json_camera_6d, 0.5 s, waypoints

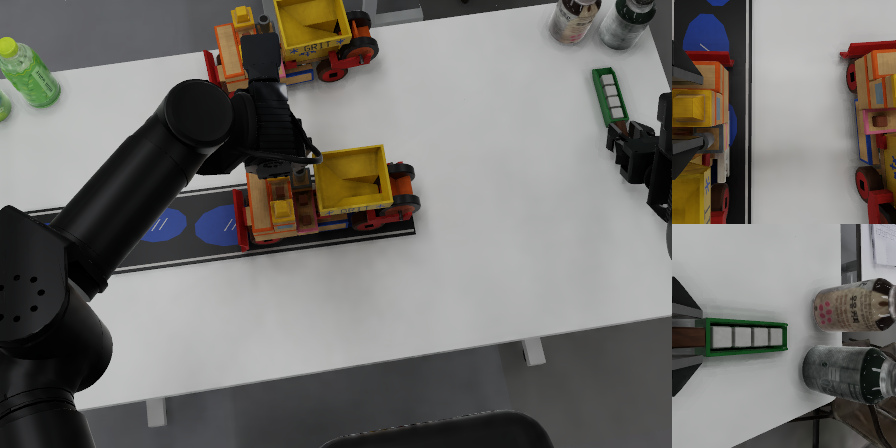R 471 -150 1192, -10 -53 84, 99 -13 3, 28. L -83 -86 1026, -3 14 99, 99 -13 5, 40. Camera 1113, 0 -31 -95
{"right": {"position": [0.471, -0.150, 1.192], "rotation": [-0.089, -0.840, -0.535, 0.991, -0.126, 0.033], "gripper": 0.028}, "left": {"position": [-0.083, -0.086, 1.026], "rotation": [-0.131, -0.983, 0.130, 0.991, -0.125, 0.049], "gripper": 0.040}}

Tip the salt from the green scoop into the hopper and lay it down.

{"right": {"position": [0.470, -0.152, 1.196], "rotation": [-0.088, -0.840, -0.536, 0.992, -0.125, 0.033], "gripper": 0.028}, "left": {"position": [-0.083, -0.090, 1.006], "rotation": [-0.134, -0.983, 0.127, 0.990, -0.129, 0.051], "gripper": 0.041}}
